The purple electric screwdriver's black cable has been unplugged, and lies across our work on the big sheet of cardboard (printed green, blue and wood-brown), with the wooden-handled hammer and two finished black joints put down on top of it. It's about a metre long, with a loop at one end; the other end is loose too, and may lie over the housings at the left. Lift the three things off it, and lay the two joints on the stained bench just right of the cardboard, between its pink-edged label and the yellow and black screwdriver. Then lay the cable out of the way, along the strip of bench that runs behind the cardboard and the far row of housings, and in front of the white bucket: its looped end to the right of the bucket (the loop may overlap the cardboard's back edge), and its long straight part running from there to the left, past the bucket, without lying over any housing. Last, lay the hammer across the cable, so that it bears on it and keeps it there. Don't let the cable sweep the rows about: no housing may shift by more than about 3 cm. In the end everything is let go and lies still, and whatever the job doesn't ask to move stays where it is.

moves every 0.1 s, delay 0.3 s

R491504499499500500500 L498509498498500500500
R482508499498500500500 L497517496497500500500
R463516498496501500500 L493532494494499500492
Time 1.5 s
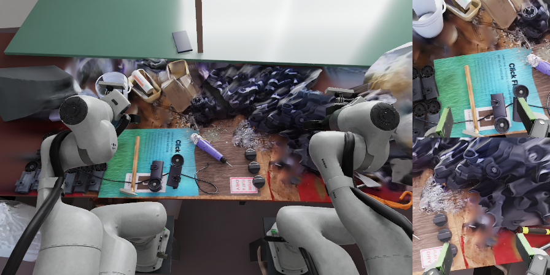C562 R600698365501590544600501497087e584650217 L417694370499588548600500501088e434649220

R453521497494501501500 L491539493493499500492
R442526496493501501500 L490544492491499500488
R440526497492501501500 L491543492492499500495
R438527497492501500500 L491543491492499500490
R439527497492501500500 L491544492492499500495
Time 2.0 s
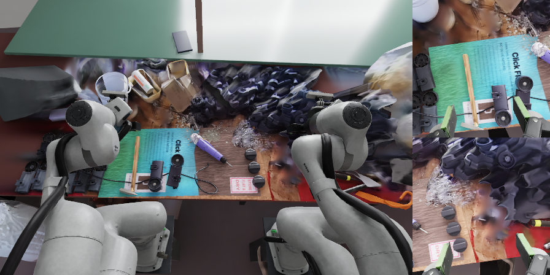C562 R578708363500593535600501497087e585647221 L414712365500593536600500502076e434645224

R439526498493501501495 L490544492492499500490
R439526497493501501495 L490543493492499500495
R438526497493501501495 L490543492492499500489
R438526497492501501500 L491543492491499500494
R438526498492501501500 L491543492491499500490
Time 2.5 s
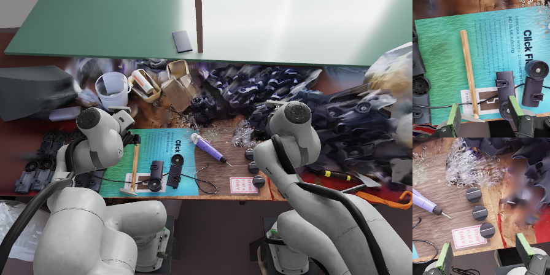C562 R550721360500597523600501496082e585637233 L410733361500597523600499504063e434638234

R439526498492501501500 L490544492492499500495
R438526498493501500500 L490543492492499500490
R438526497493501500500 L491543492492500500494
R438527498493501500500 L493533495494500500493
R440527499492501501500 L493524497496499501500
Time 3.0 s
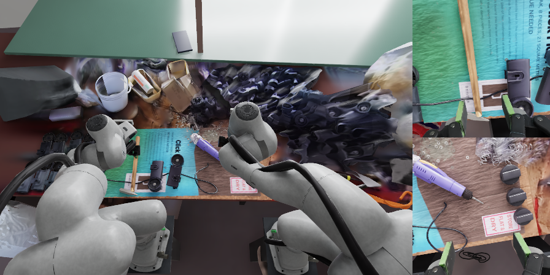C562 R515736357500600508600501494081e577627261 L406758355500600505600499506048e431628255

R439527499492501501495 L496510498
R439526499493501500495 L498503499
R439526499493501500495
R438526498493501500500
R444525499493501500500
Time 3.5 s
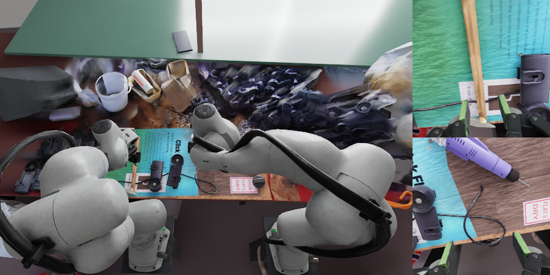C562 R483750354499600494600501493076e567629294 L404766354500600500600500507044e429624268

R448522499494500499500
R462515500495500499500
R473510500497501499500
R489504501
R497502500
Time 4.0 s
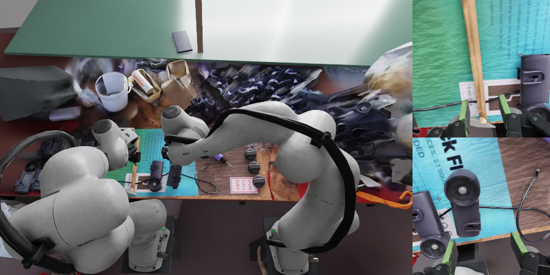C562 R459761352498599483600500493075e558639318 L404766354500600500600500507044e429624268

hold
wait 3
R500507500 L499507500
R500515500 L499514500
R498530499500502500500 L498528500
R497539498500503501500 L497535501
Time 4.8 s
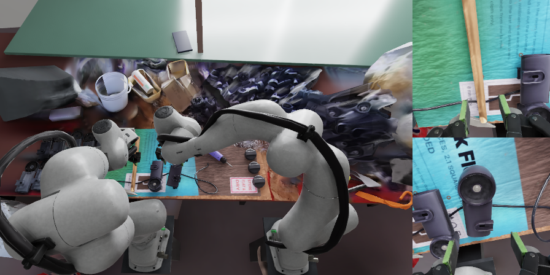C562 R456763352499598483600500492075e554644323 L404766354500600500600500507044e428624272

R498540498500503501500 L496536501
R498535499500503501500 L497531501
R498524500 L498522502
R498518500 L499516502
R498514501 L499513502
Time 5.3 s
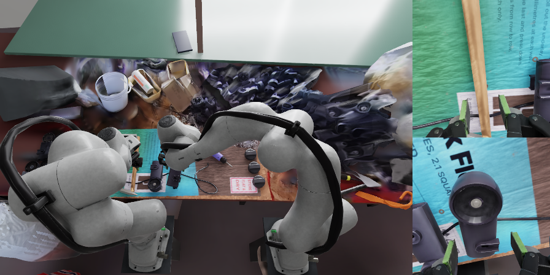C562 R456781351498598482599500487075e550650327 L403783353499600500600501507044e424624290

R499514501 L499513501
R498510500500500500460 L499509501500500500460
R498504500501500500460 L499504502500501500460
R498499501501500500460 L500500502500501500460
R500500500500500500460 L500500500500500499468
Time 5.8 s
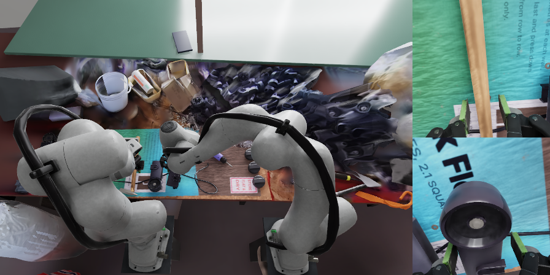C562 R456787351498598482599500487073e548653329 L403788353500600500600501507041e423626299

R501501501500500500460 L500500500500500499478
R501501500500500500460 L500500500500500500480
R501501500500500500460 L500501500500500500480
L499501500500499500480
hold
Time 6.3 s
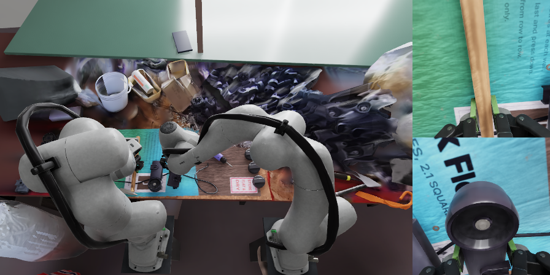C562 R455787351498598483599500487057e547653329 L403788353500600500600500506020e423626300

hold
hold
R500491500 L500492500
R500481500 L500483500
R501460500 L500463502
R501445498 L501450504
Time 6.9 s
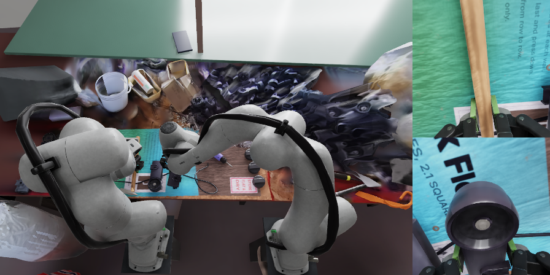C562 R456786351498599483599500487057e549650327 L403787353500600500600500507021e424625294

R522446496 L502455510500510500490
R541455494499498500490 L503469516500520500490
R561479493499496500490 L503487520499528500490
R566492492500496501490 L502492518499532500490
R567502490500496501490 L502495518500534500490
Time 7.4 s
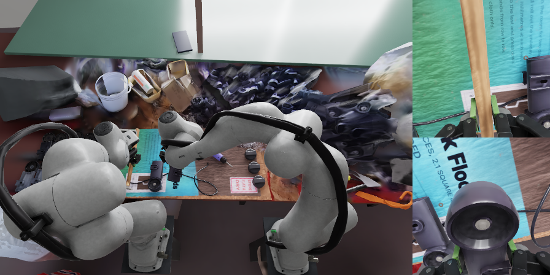C562 R468764351499599483599499489057e558638315 L404769358500600500599500486021e425623278

R567501492500496501490 L503496519500534499490
R566499492500496501490 L503499522500534499490
R566500492500496501490 L503501523500534499490
R567502492501496501490 L503502522500534499490
R566502493500496501490 L504502520500533499490
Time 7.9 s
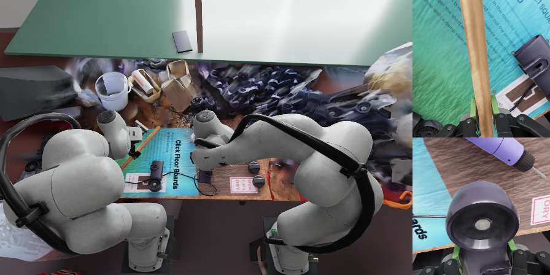C562 R504765348500598482600499496057e569627295 L405768368500600500571500429021e424624285

R566501494500496501490 L503503518500533499490
R568501494500496500490 L503503517501533499490
R567501494500495500490 L502511518501523499490
R567501493500495500490 L503519520501513499490
R568502494500496500490 L503529514500505500490
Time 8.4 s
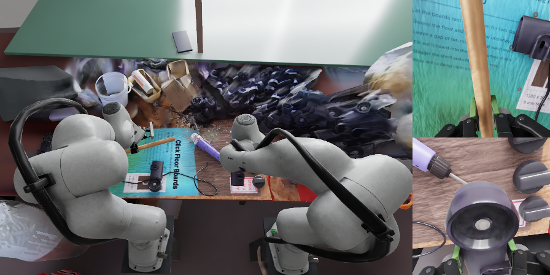C562 R540766345501598482600500503057e574624275 L406771377500600500517500402021e425626298

R569501495500496500490 L502531507
R569501496500496500490 L501523501
R569501496501495500490 L500514503
R569503496501495499490 L501509503
R569504495500495499490 L501509503
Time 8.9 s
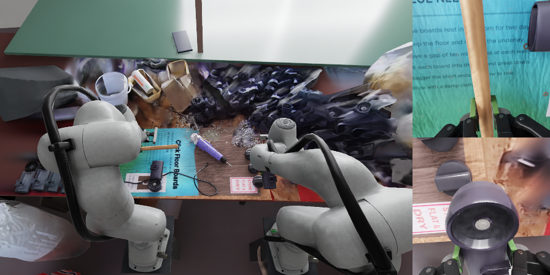C562 R576768343501598482599501511057e577624267 L407785381499600499510499400021e428630312

R559512497500496500490 L501505502
R548519499 L501500502
R525531501 L501499501501500499519
R510535503 L501499501501500499519
R500529504 L501499501500500500519
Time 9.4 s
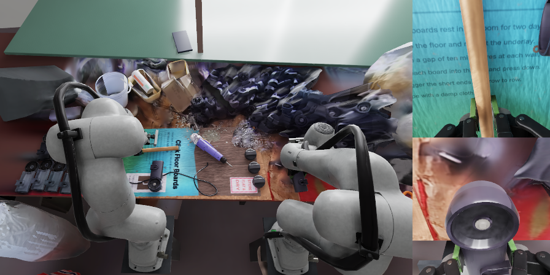C562 R604773340502599483599501516057e580624272 L407788381500600500510500400021e428632316

R501519504 L501499500500500500512
R503511503 L501489500
R501512503 L500480500
R500508503 L498460494
R500503504 L496450489
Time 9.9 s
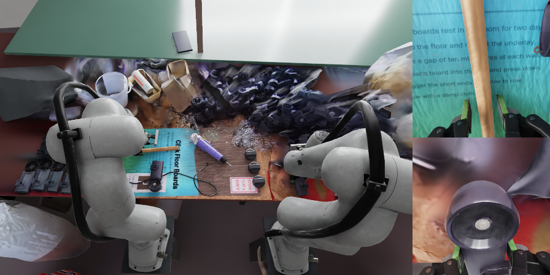C562 R606785340502599483599501516057e587624290 L407788382500600500509500400040e427630312

R500498503500499499514 L495461485499485500500
R500499502500499499513 L495480485499471500500
R501499502500500499513 L495497487499466501500
R501499502500500499508 L495496487500464501500
R500489501 L494495484501463501495
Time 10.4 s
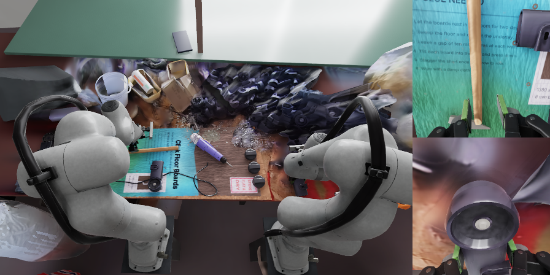C562 R606788341502599483599501517062e589625293 L405770377501600500531500405040e424625294

R500480500 L494498482500464500495
R499460500 L493500482500464500494
R497448499 L493500483500464501500
R478445500 L493500482500464501500
R459451501499501501500 L493500482500464501500
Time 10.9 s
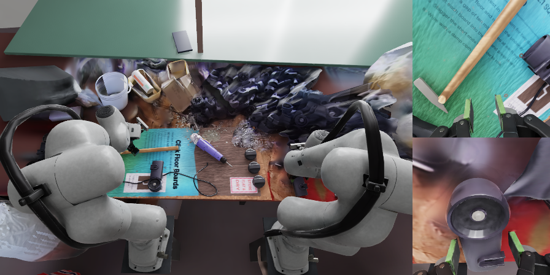C562 R607777341504599483599499517070e583625279 L401769369501600500588499452033e423624286

R438476503 L492501482501464501500
R432493504500502501500 L493501482501464501500
R427505505 L494501481500464501495
R427503505500502500500 L493500481500464500495
R427501506 L493500482500464501495
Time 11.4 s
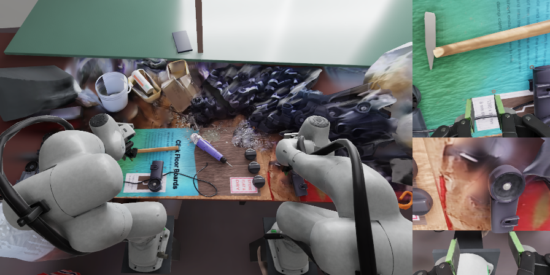C562 R582761342503598483599500516070e576626258 L398770359500600500598500519032e424623280

R428501506500502500500 L493500481500464501500
R429502506500503501500 L493500482500464501500
R428502505 L493500482500464500500
R428502505499502500500 L493501482500464500500
R428502506 L494501482500464500500
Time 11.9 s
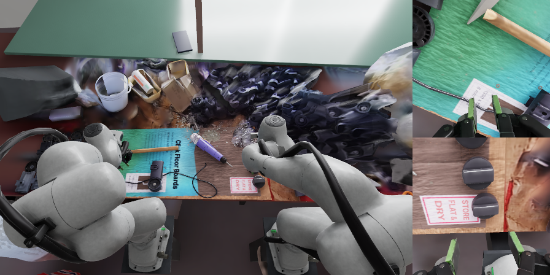C562 R545762343502599483599500512070e575625266 L394770350500600500563500577026e428623274

R428502506500502500500 L493500483500467501495
R428502506 L494500484500469501495
R429502505500502500500 L496500488500477501495
R429502506 L498500492500485500500
R429502507500502500500 L499499497501493500500
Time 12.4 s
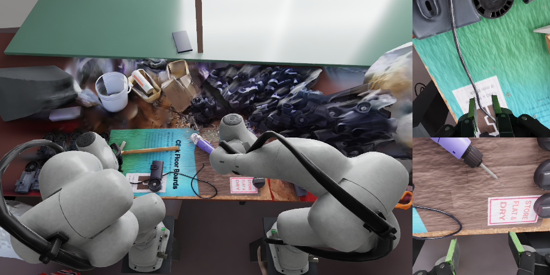C562 R507762344501598483600500509070e570626287 L390771341500600500507500600021e431624270

R428502506 Le480503483
R428502505500502499500 Le474504479
R428502506
R429502507500502499500
R429502507
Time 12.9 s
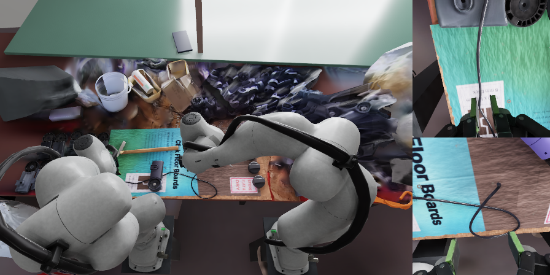C562 R470763346500598483600501506070e560635310 L390771340500600500497500600020e430624266

R436502506500502499500
R441502506
R458502505
R470502504
R488502503
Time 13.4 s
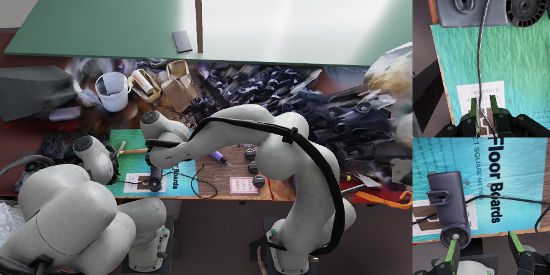C562 R438763347500598482600500503070e545649322 L390771340500600500497500600020e425625262

R495502502
hold
hold
hold
R500509500
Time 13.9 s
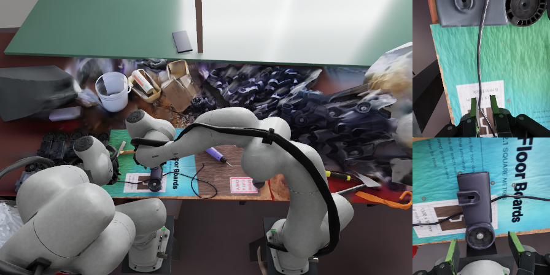C562 R433763348501598482600500503070e538656324 L390771340500600500497500600020e424625261

R499516500
R498530500
R498537500
R498538499
R498533500
R498522500
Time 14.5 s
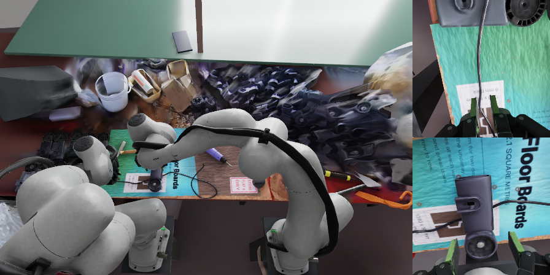C562 R433776347501598482600500503070e536660325 L390771340500600500497500600020e424625261

R498517501
R499513501
R499514501
R499509500500501500460
R498504500500501500460
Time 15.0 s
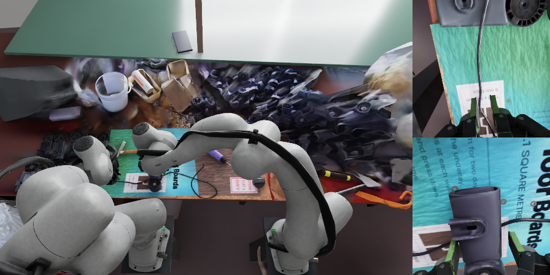C562 R432786347501598482600500503070e533665327 L390771340500600500497500600020e424625261

R499499501500500500460
R500500500500500500460
R500500500500500500460
R500500500500500500460
hold
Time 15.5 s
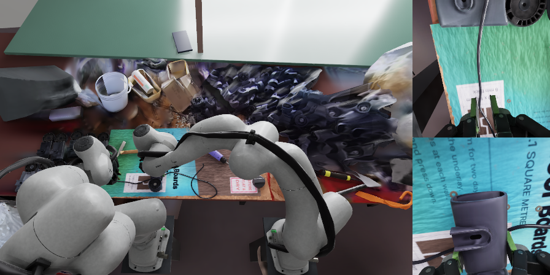C562 R432788347501598482600500503057e532666327 L390771340500600500497500600020e424625261

R500490500
R500481500
R504461499
R508450498
R531453499
R552464499499498500490
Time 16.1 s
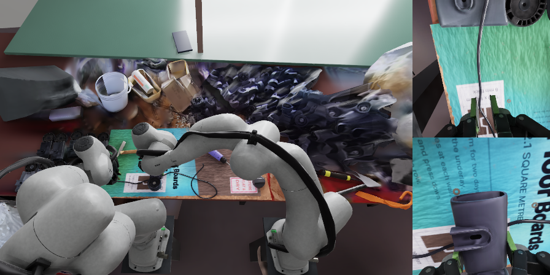C562 R432780348501599483600500502057e536661325 L390771340500600500497500600020e424625261

R569486498
R570496497500498501490
R571503496
R571501497500498501490
R571499498
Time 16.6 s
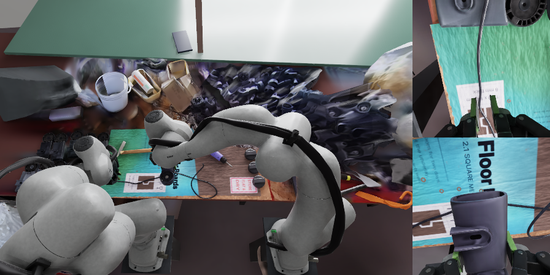C562 R461765348502598482600499505057e553641316 L390771340500600500497500600020e424625261

R570500497500498501490
R570500497500497501490
R570500497
R570500498500498501490
R570501498
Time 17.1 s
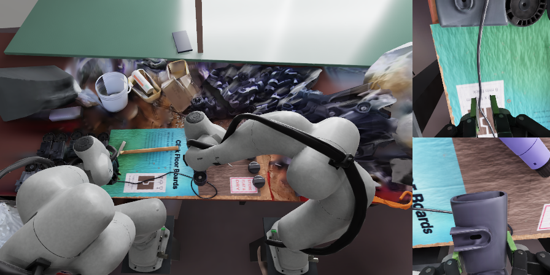C562 R494766349502598482600499509057e566629302 L390771340500600500497500600020e424625261

R570501498500498500490
R570500498500497500490
R570500499
R571500499500498501490
R571501498
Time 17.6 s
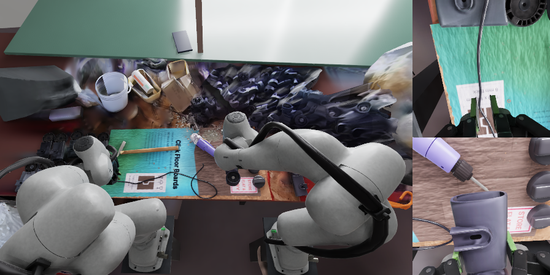C562 R534766349503598482599499512057e574624282 L390771340500600500497500600020e424625261

R570501498500498500490
R569503499500497499490
R567506500
R552518500500498500490
R538529499
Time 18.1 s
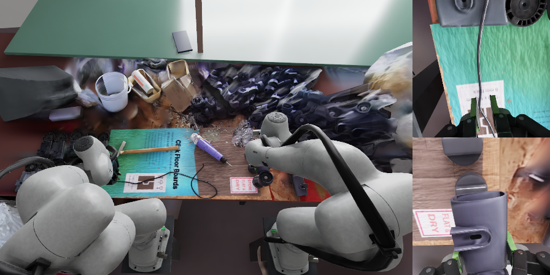C562 R569767349503598482599500515057e579624276 L390771340500600500497500600020e424625261

R516537500
R506537501
R500527501
R500519501
R501513501
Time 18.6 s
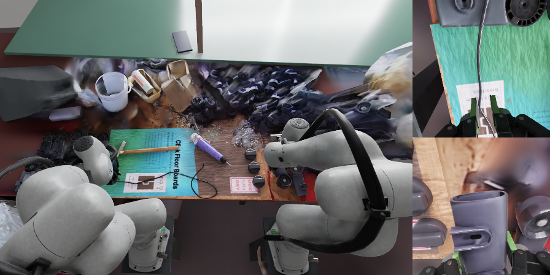C562 R582781349502598482599501517057e582624288 L390771340500600500497500600020e424625261

R500513500
R500509500
R501503501
R501499501500500500514
R501500499500500500513
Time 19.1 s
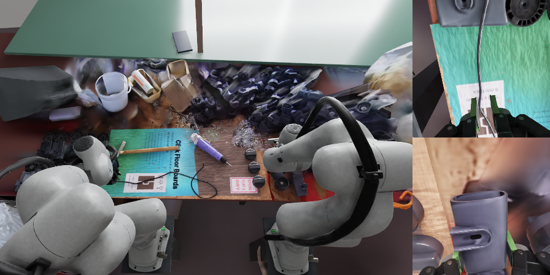C562 R582788349503598482599500517057e584626298 L390771339500600500497500600020e424625261

R500500499500500500513
R500500499500500500508
hold
hold
hold
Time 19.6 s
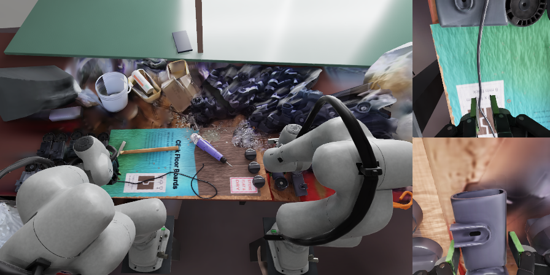C562 R582787349503598482599500517070e583625296 L390771339500600500497500600020e423625264

hold
R500491500 L500510499
R500482500 L501519499500501500500
R500463500 L502531499
R498451499 L502534500
R500440503 L501530500500501501500
R503437507 L500523501
R507444514499500501513 L499513502
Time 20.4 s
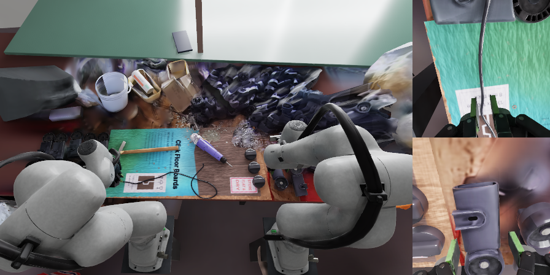C562 R583775350503598483599500517070e581624284 L391781338501600500498500600020e418625273

R508450517499500501513 L498507501
R508466514499499500515 L498504500
R507476510500499500506 L499504500
R503491504 L499505500
R501497501 L499506500
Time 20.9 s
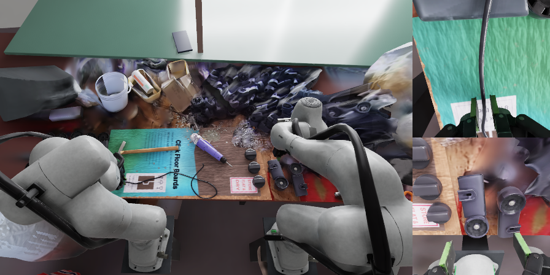C562 R586747357503598483599500517085e579625262 L391788339500600500499500600020e416625290

L499506500
L499505500
L499503500501500500493
L500500500500500500493
L500500500500500500495
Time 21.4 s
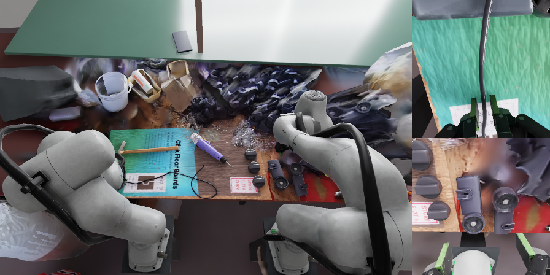C562 R587745357503599483598500517087e579625261 L392789339500600500499500600019e417626294

hold
hold
hold
hold
L499499499500500500487
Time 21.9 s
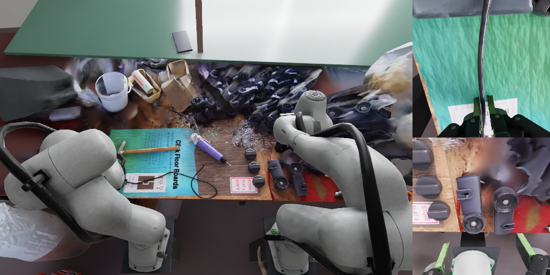C562 R586745357503599483598500517087e579625261 L392789339500600500499500600013e417626295

L500499499500500500487
L500499499500500500489
L500499500500500500495
L500500500500500500495
L500500500500500500495
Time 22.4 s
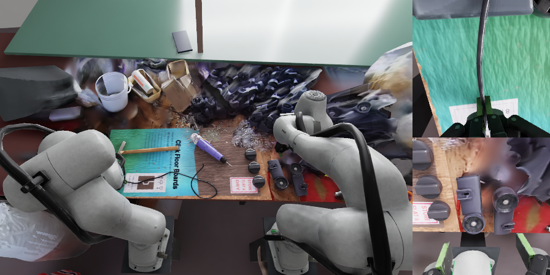C562 R586745357503599483598500517087e579625261 L392789339501600500499500600005e417625294

hold
hold
hold
L500494501
L499488501500500501495
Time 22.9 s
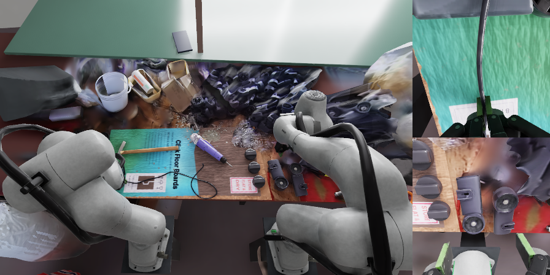C562 R586745357503599483598500517087e579625261 L392789339501600500499500600005e416625290

L498474502
L499466502
L502455503
L503450502
L506443501
L510439500
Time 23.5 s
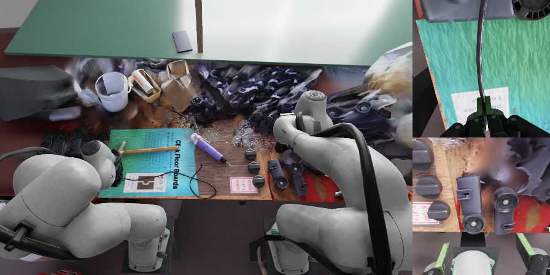C562 R586745357503599483598500517087e579625261 L392773340500600500499500600005e417629262

L514436500
L515434501
L517433502
L519431503
L519431504500499500495
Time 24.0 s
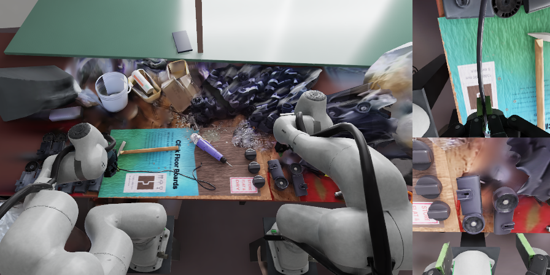C562 R586745357503599483598500517087e579625261 L397741341500600500499500600005e421641230

L519431506500498500495
L518432508499497500495
L517433511
L514435515499498500495
L512438518499497499495
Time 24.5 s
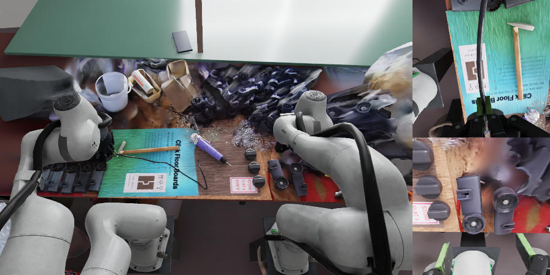C562 R586745357503599483598500517087e579625261 L406706345499600501496499600005e421644227

L508442521499497499495
L505445525499497500495
L501451530499497500495
L499454532499497500495
L495462536499497499495
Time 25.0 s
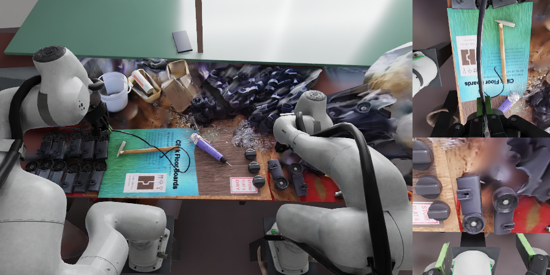C562 R586745357503599483598500517087e579625261 L409676355499600501491499600005e421635240

L493467539499497499495
L489477542500497499495
L487483544
L484492545500499500495
L482497546499499500495
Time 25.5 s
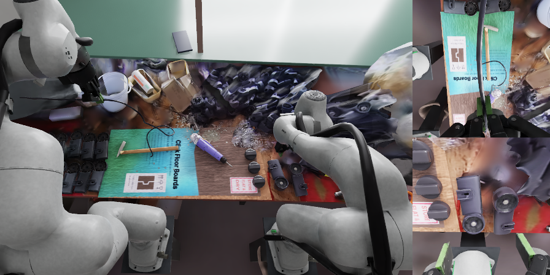C562 R586745357503599483598500517087e579625261 L405660373500600500485500599005e423626260

L483503545
L484505542500500499495
L485506536
L486507531
L491506522
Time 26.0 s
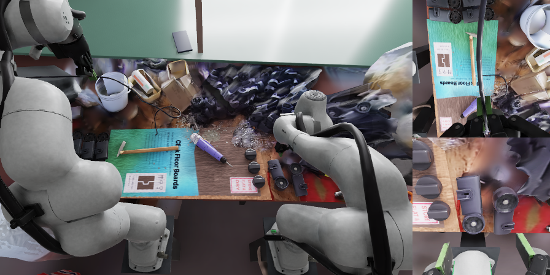C562 R586745357503599483598500517087e579625261 L394660396499600499483500599005e423624284

L495504515
L499501507
L500500503
L502500502
L502500502
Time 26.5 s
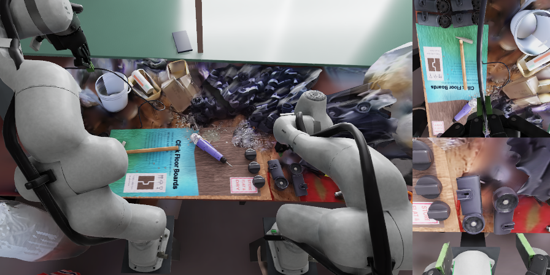C562 R586745357503599483598500517087e579625261 L390662404499600500483500599005e424625294

L502500502
L502501502
L501500501
hold
hold
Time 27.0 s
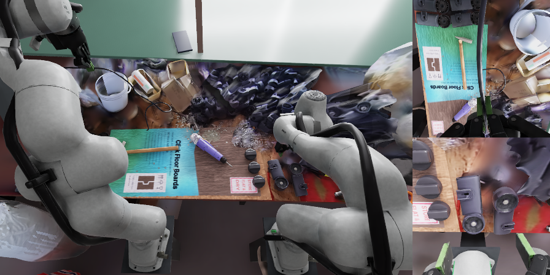C562 R586745357503599483598500517087e579625261 L390662404500600500483500599005e423625295

hold
hold
hold
hold
hold
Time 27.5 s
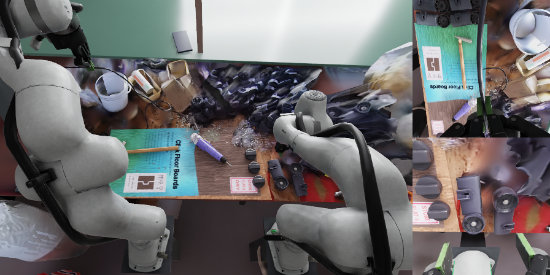C562 R586745357503599483598500517087e579625261 L390662404500600500483500599005e424625295

hold
hold
hold
hold
hold
